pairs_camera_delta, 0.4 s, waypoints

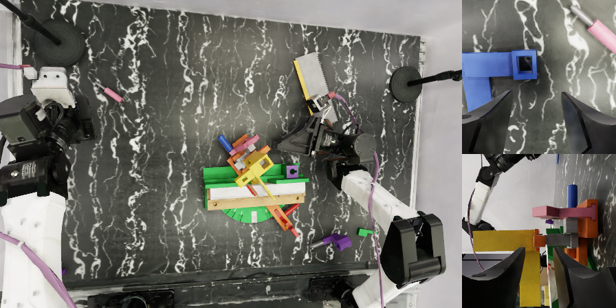R 125 -26 671, -96 -22 -18, -17 -7 98, 32. L -363 -83 612, -21 -61 76, 97 -5 24, 53. Camera 723, 18 6 -98

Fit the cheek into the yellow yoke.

R: position x=+0 y=+0 z=+0 rotation rx=+0.0 ry=+0.1 rz=-0.1 | L: position x=-7 y=-8 z=-12 rotation rx=+1.9 ry=-2.1 rz=-0.9 grip=+1
